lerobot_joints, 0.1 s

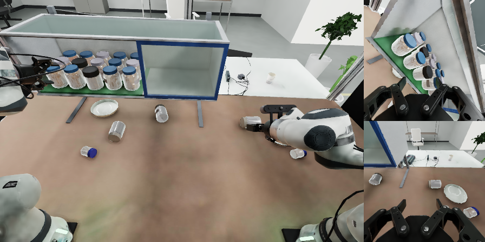R joints 20 -31 7 -164 -86 163 104, 405 -329 260, 75 -1 -66, 3 -100 4, 88. L joints 22 -27 -10 -147 -96 153 39, 552 610 408, 87 -22 -44, 29 -49 82, 87. Camera -144 34 822, 71 -1 -71, 2 -100 3
{"right_j1.pos": 20.0, "right_j2.pos": -30.8, "right_j3.pos": 7.5, "right_j4.pos": -164.5, "right_j5.pos": -86.3, "right_j6.pos": 163.1, "right_j7.pos": 104.0, "right_grip.pos": 100, "left_j1.pos": 22.2, "left_j2.pos": -27.2, "left_j3.pos": -10.3, "left_j4.pos": -146.8, "left_j5.pos": -95.6, "left_j6.pos": 153.1, "left_j7.pos": 38.6, "left_grip.pos": 100}

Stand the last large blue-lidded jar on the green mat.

{"right_j1.pos": 20.0, "right_j2.pos": -30.8, "right_j3.pos": 7.5, "right_j4.pos": -164.5, "right_j5.pos": -86.3, "right_j6.pos": 163.1, "right_j7.pos": 104.0, "right_grip.pos": 100, "left_j1.pos": 22.5, "left_j2.pos": -28.3, "left_j3.pos": -11.6, "left_j4.pos": -147.2, "left_j5.pos": -90.9, "left_j6.pos": 154.7, "left_j7.pos": 47.7, "left_grip.pos": 100}
